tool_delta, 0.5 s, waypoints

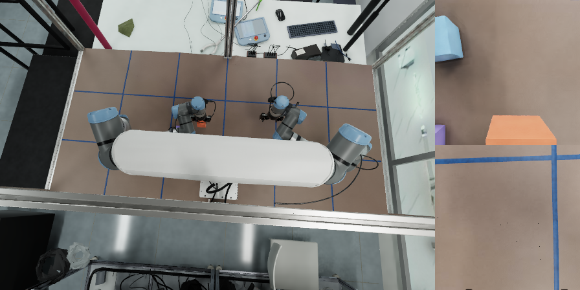R 359 1459 530, 0 100 0, 100 0 -8, 88. L -107 1484 533, 0 100 0, 100 0 -7, 55. Camera 1621, 0 97 24, 100 0 0

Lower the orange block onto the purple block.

R500500500500500500501 L452342508500500501460
